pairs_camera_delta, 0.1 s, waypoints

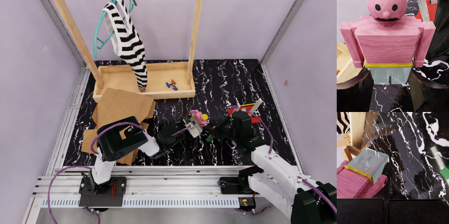R 174 67 826, -44 -28 85, 41 78 47, 0. L 125 36 854, 78 -53 32, 55 83 4, 54. Camera 853, -2 -51 -86

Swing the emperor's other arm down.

R: position x=+13 y=+10 z=-19 rotation rx=+3.3 ry=-1.3 rz=+1.6 | L: position x=+2 y=+3 z=-2 rotation rx=-0.1 ry=+0.0 rz=+0.5 grip=-40
